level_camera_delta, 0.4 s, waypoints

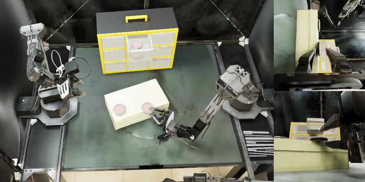R 71 1161 665, -84 1 54, -1 -100 -1, 42. L -230 996 681, 68 71 18, -27 1 96, 61. Camera 1264, 0 83 56, 100 0 0

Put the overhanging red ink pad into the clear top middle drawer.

R500510505500501500458 L500500500500500500500
